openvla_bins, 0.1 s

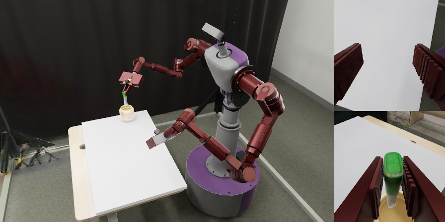R -294 -126 1826, -36 85 -38, -90 -21 37, 15. L -59 168 1384, -38 34 86, 80 -34 49, 49. Camera 1155, 0 -83 -56

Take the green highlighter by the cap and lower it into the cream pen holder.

127 127 131 128 125 129 0 128 128 128 128 128 128 139
